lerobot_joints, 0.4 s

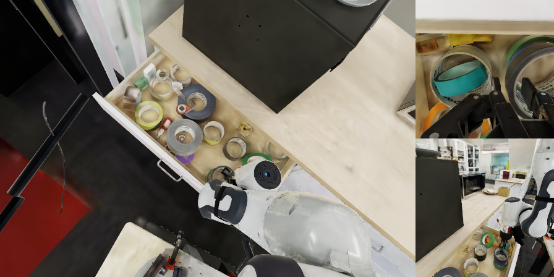R joints 7 27 2 -149 -1 176 22, 409 65 -88, 0 0 -100, 22 98 0, 29. Camera 252 233 811, 29 -1 -96, 45 -88 15
{"j1.pos": 6.6, "j2.pos": 27.2, "j3.pos": 1.7, "j4.pos": -148.6, "j5.pos": -0.8, "j6.pos": 176.1, "j7.pos": 21.8, "grip.pos": 33}

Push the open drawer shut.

{"j1.pos": 6.2, "j2.pos": 17.8, "j3.pos": 2.6, "j4.pos": -152.5, "j5.pos": -0.6, "j6.pos": 170.5, "j7.pos": 21.6, "grip.pos": 32}
